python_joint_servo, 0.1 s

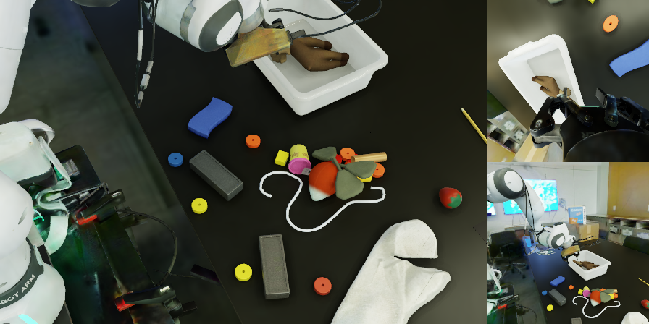R joints 35 45 -6 -105 9 172 -52, 638 342 140, 33 15 -93, -92 27 -28, 73. Camera 160 -499 1048, 27 52 -81, 89 -46 0
arm.servo_j([0.615, 0.781, -0.111, -1.836, 0.151, 2.994, -0.909])
arm.gripper.move(0.073)

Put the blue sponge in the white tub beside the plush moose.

arm.servo_j([0.730, 0.699, -0.164, -2.017, 0.243, 3.014, -0.707])
